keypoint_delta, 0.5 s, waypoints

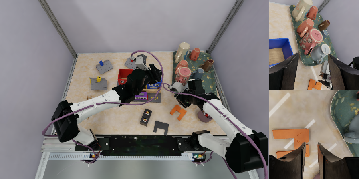R 269 787 355, -28 85 45, 68 -15 72, 21. L 101 575 436, 56 13 82, 71 -58 -39, 52. Camera 863, -3 87 50, 100 3 0

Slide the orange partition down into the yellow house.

R501507494503506490509506496 L500500500503497498497503502
